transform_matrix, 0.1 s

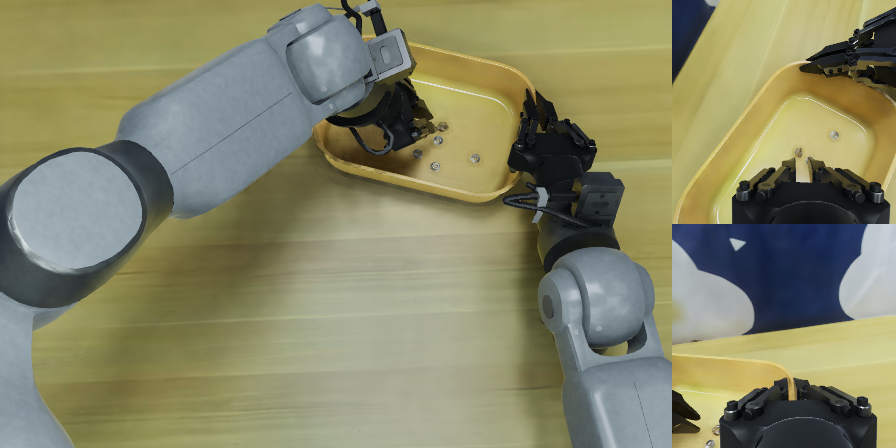R 608 -224 62, 87 5 -50, -1 -99 -12, 9. L 587 -110 42, 12 -47 -87, -97 -25 0, 16. Camera 162 15 1226, 25 -1 -97, -4 -100 0
right matrix: 0.501 -0.008 0.866 0.608 -0.105 -0.993 0.052 -0.224 0.859 -0.117 -0.498 0.062; gripper: 0.009
left matrix: 0.220 -0.968 0.120 0.587 -0.845 -0.251 -0.472 -0.110 0.487 0.002 -0.874 0.042; gripper: 0.016

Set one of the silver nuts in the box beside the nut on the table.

right matrix: 0.502 -0.008 0.865 0.608 -0.104 -0.993 0.052 -0.224 0.859 -0.116 -0.499 0.062; gripper: 0.007
left matrix: 0.216 -0.969 0.123 0.592 -0.842 -0.248 -0.479 -0.111 0.495 0.000 -0.869 0.039; gripper: 0.017
